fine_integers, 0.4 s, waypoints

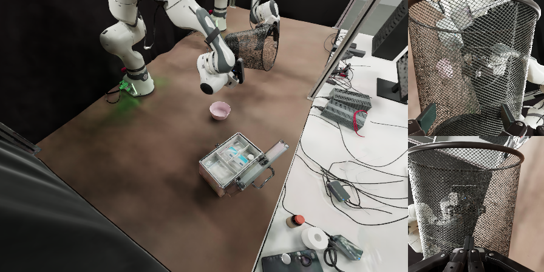R 515 -199 219, 5 100 -6, 32 -7 -95, 0. L 521 14 229, -2 -100 -5, -32 -4 95, 88. Camera 824 -1099 768, -30 49 -82, 85 53 1
51540,-19860,21896,-16206,-2279,-2864,0,52122,1363,22909,15992,-2726,2367,8840

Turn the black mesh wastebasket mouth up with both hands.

53959,-20587,21034,-15585,-7022,-6416,44,54152,-2278,21985,15537,-7002,6320,8763
